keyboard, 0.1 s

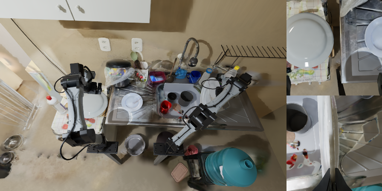R 525 730 480, 16 90 41, 98 -12 -13, 4. L -301 677 471, 2 89 45, 100 0 -4, 98. Camera 1098, 2 84 54, 100 -2 0

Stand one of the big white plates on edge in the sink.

R> d2 f13 w4 k1 j1 x4
